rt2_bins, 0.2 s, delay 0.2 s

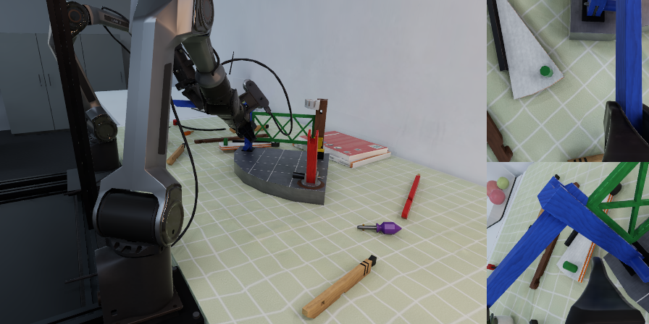R 352 108 129, 58 69 -43, 29 -67 -68, 39. L 285 255 164, 35 -35 -87, -68 -73 2, 10. Camera -46 -676 337, 42 84 -34, 89 -45 0

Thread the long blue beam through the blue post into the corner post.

0 128 128 128 128 128 128 153 131 125 128 128 128 128 255
